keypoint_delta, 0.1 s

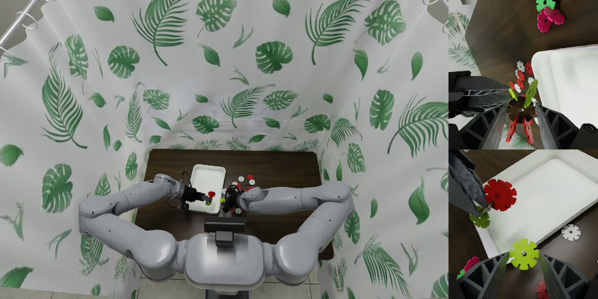R -17 1224 446, -56 78 30, 66 20 72, 31. L -90 1205 454, 81 59 -2, -54 76 35, 31. Camera 1320, -1 85 52, 100 1 0

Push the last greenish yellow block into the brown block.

R497489477492487518488493501 L500500500504495497497505502
